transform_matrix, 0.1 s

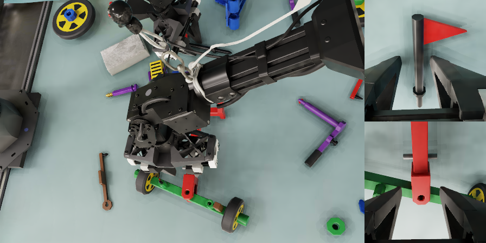R -98 -17 83, -15 -1 -99, -1 -100 2, 38. L 207 7 15, -7 -26 -96, 96 -29 1, 28. Camera -244 -205 707, 34 29 -89, 10 -96 -27
right matrix: 0.989 -0.010 -0.148 -0.098 -0.012 -1.000 -0.014 -0.017 -0.147 0.016 -0.989 0.083; gripper: 0.038
left matrix: 0.279 0.958 -0.069 0.207 0.922 -0.287 -0.261 0.007 -0.270 0.010 -0.963 0.015; gripper: 0.028

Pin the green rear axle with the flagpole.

right matrix: 0.989 -0.010 -0.148 -0.098 -0.012 -1.000 -0.013 -0.017 -0.148 0.015 -0.989 0.083
left matrix: 0.289 0.955 -0.064 0.208 0.915 -0.295 -0.275 0.002 -0.282 0.021 -0.959 0.019; gripper: 0.027
